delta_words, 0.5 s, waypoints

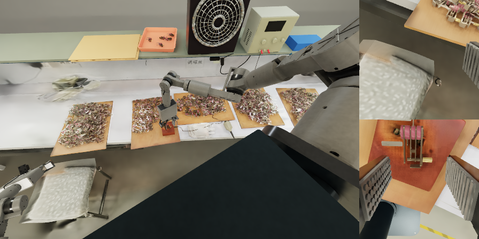R -63 762 494, 1 100 0, 84 -1 54, 49. L -683 725 232, -38 68 63, 86 0 51, 81. Base. Head -31 54. Camera 833, 0 81 58, 100 0 0

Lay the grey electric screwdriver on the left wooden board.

R left 1 up 32 tipleft 1 open 19 L right 0 B500500500 E501499
